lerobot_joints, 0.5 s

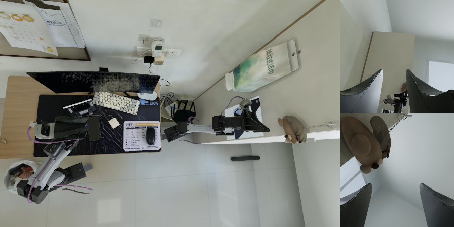R joints 65 11 57 77 -2 92, -138 -597 603, -26 -46 85, 33 78 53, 70. L joints -51 80 72 80 14 -55, 149 106 625, 1 -39 92, -95 28 13, 35. Camera -3 -4 1347, 10 -27 -96, -37 -90 21
{"right_j1.pos": 64.9, "right_j2.pos": 11.5, "right_j3.pos": 56.6, "right_j4.pos": 76.8, "right_j5.pos": -2.2, "right_j6.pos": 91.6, "right_grip.pos": 80, "left_j1.pos": -51.0, "left_j2.pos": 80.3, "left_j3.pos": 71.9, "left_j4.pos": 79.6, "left_j5.pos": 13.6, "left_j6.pos": -54.6, "left_grip.pos": 40}

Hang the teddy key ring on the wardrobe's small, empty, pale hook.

{"right_j1.pos": 64.5, "right_j2.pos": 12.3, "right_j3.pos": 55.1, "right_j4.pos": 79.8, "right_j5.pos": -1.9, "right_j6.pos": 91.8, "right_grip.pos": 81, "left_j1.pos": -51.0, "left_j2.pos": 80.3, "left_j3.pos": 71.9, "left_j4.pos": 79.6, "left_j5.pos": 13.6, "left_j6.pos": -54.6, "left_grip.pos": 40}
